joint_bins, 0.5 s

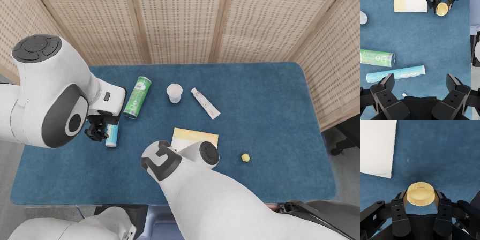R joints 63 10 -10 -154 89 159 -2, 241 73 48, -10 41 -91, -97 -24 0, 44. L joints -1 -41 0 -153 1 112 45, 331 249 320, 0 2 -100, -100 3 0, 85. Camera 158 1 878, 35 6 -93, 15 -99 -1

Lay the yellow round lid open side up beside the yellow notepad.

128 140 130 133 147 127 110 13 128 128 128 128 128 128 128 255
